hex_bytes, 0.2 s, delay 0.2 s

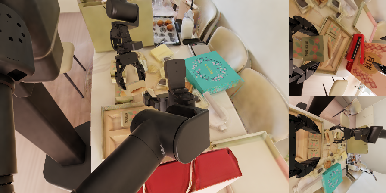R 56 512 391, -16 64 75, 98 2 19, 86. L -53 638 531, 22 80 -56, -82 -16 -55, 86. Camera 838, 0 80 60, 100 0 0

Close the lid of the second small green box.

7BB87A6C88147FE7F204B80E86D82F85675E70C3AE
